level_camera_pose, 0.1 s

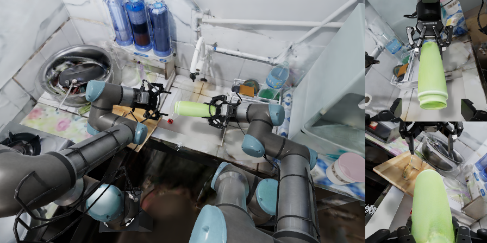R 106 772 508, -71 57 42, 14 -48 87, 55. L -52 736 518, 81 55 20, -14 52 -84, 88. Camera 986, 1 86 51, 100 -1 0
R527693377429557542514452587055 L487684380581555520486552416088

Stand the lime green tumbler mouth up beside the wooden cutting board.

R527693377429556542514452587015 L488685379582554519487550414088
